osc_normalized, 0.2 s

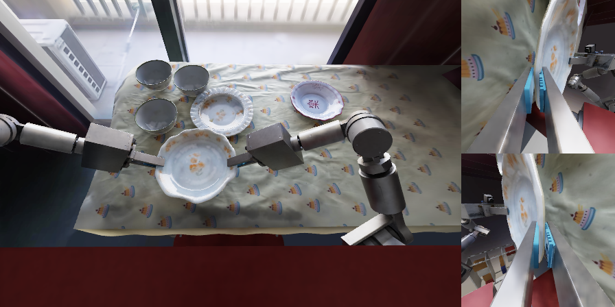R 288 -13 82, -1 82 -57, 2 -57 -82, 7. L 289 189 81, 2 -82 -57, 3 -57 82, 7. Base. Head 0 62. Camera 61 0 569, 47 -1 -88, 0 -100 1

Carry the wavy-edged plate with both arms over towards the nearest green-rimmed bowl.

[0.006, 0.042, -0.011, -0.001, 0.006, 0.001, 1.00, 0.006, 0.040, -0.011, -0.001, 0.006, 0.001, 1.00, 0.000, 0.000, 0.000, 0.000, 0.000]
